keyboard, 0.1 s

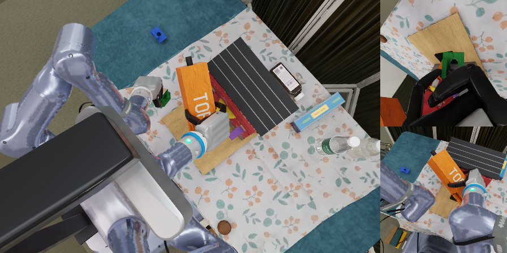R 31 779 174, -39 44 81, 92 25 31, 76, tips -36 50 130, -36 142 138, -33 84 80, -50 84 71, -68 90 65. L -100 941 231, 61 74 -29, -2 38 93, 8, tips 45 75 126, 49 109 132, 39 83 80, 54 85 69, 70 91 59. Camera 1108, 0 99 16, 100 0 0

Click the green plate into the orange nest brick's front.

R> x46 L> d4 r9 s11 k3 q3 l2 x8
